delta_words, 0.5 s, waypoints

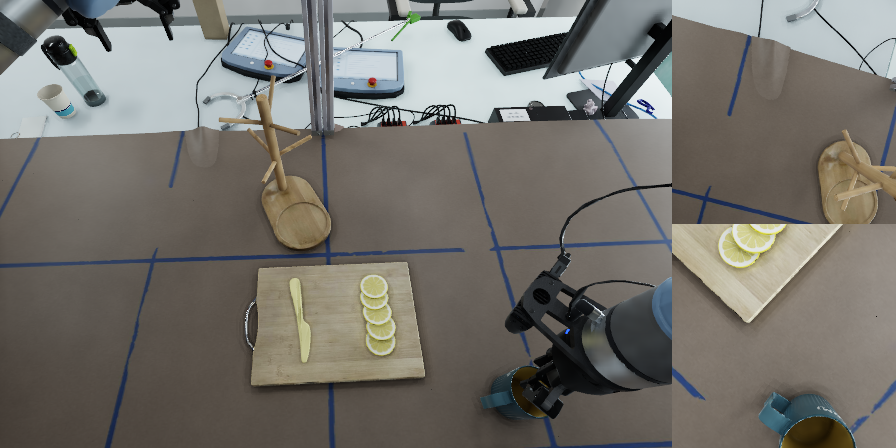R 287 560 79, 0 100 0, 69 0 72, 40. L -299 338 523, 0 100 -1, 96 0 30, 88. Camera 759, 0 86 51, 100 0 0

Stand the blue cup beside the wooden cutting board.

R right 0 open 1 L left 77 up 54 near 10 tipaway 0 close 1
